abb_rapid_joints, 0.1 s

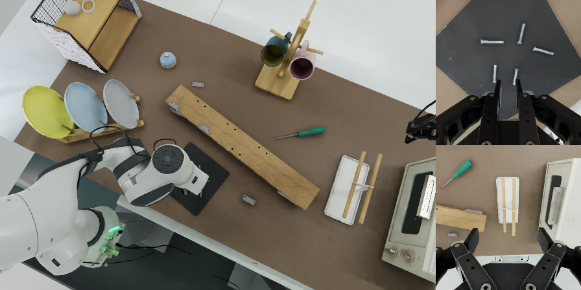R joints -1 6 6 -79 -2 82 6, 565 -369 381, -5 -5 -100, 0 -100 5, 88. L joints -27 -20 -19 -158 -10 139 19, 288 167 55, 0 0 -100, -80 -60 0, 22. Camera 228 16 979, 23 10 -97, 41 -91 0
T_ROB_R: MoveAbsJ [-1.5,6.3,5.9,-78.8,-2.4,81.8,5.9], vmax, fine, tool0;
T_ROB_R: g_MoveTo 87.6;
T_ROB_L: MoveAbsJ [-26.8,-19.9,-19.4,-158.1,-10.0,139.4,19.1], vmax, fine, tool0;
T_ROB_L: g_MoveTo 22.4;

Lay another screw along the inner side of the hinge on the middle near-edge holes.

T_ROB_L: MoveAbsJ [-28.6,-19.0,-19.4,-160.3,-10.3,142.8,23.9], vmax, fine, tool0;
T_ROB_L: g_MoveTo 21.6;
